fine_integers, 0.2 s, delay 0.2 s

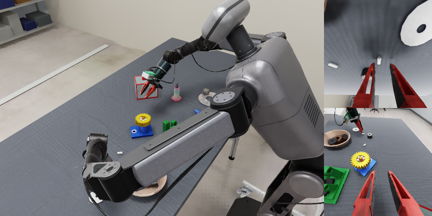R 504 -27 155, 21 79 -58, 98 -19 9, 29. L 443 398 38, 27 -4 -96, 16 99 0, 29. Camera -140 808 906, 42 -66 -63, -84 -54 0
50368,-2729,15510,-18248,-15761,-10188,2909,44273,39827,3798,2369,28570,-258,2947

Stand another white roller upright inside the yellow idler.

50370,-2732,15512,-18257,-15744,-10181,2954,43834,39289,1323,2739,28690,-445,3040
